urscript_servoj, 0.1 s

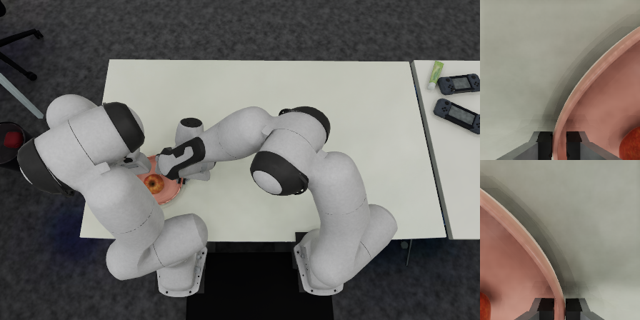R joints 38 39 20 -117 32 145 74, 252 258 21, -46 23 -86, -10 -97 -21, 8. L joints 21 21 14 -147 -1 137 78, 255 450 21, -46 -22 -86, 10 -97 20, 11. Camera -39 51 1126, 32 -1 -95, -1 -100 1
servoj([0.6609, 0.6747, 0.3566, -2.0439, 0.5563, 2.5274, 1.2956]) # right
rq_move(227) # right
servoj([0.3666, 0.3638, 0.2358, -2.5628, -0.0111, 2.3884, 1.3566]) # left
rq_move(219) # left

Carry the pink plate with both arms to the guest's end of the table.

servoj([0.6577, 0.6868, 0.3546, -2.0334, 0.5603, 2.5223, 1.2965]) # right
rq_move(161) # right
servoj([0.3673, 0.3620, 0.2340, -2.5676, -0.0105, 2.3904, 1.3553]) # left
rq_move(161) # left
